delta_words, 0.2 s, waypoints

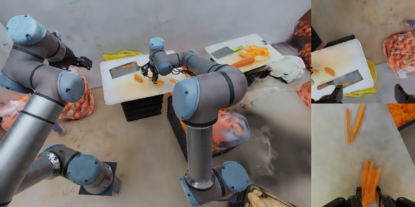R 6 853 731, -2 100 6, -17 5 -98, 26. L -330 531 529, 1 89 47, -100 -2 5, 88. Camera 1310, 1 84 54, 100 -1 0

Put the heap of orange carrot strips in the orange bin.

R up 21 near 1 close 26 L right 0
